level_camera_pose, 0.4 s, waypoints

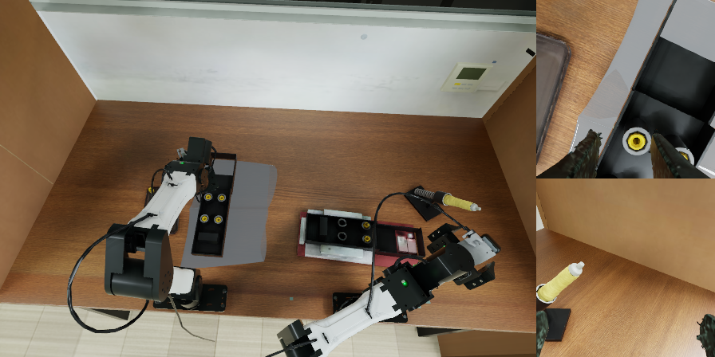R 495 678 232, 87 21 44, 45 -1 -89, 93. L -195 799 466, -13 90 42, 94 -2 34, 34. Camera 925, 1 85 52, 100 -2 0
R624670308587521544545499411093 L451700366487590542594498534034

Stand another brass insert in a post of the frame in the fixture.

R624670308587521544546499411094 L412707376468590531563496577034
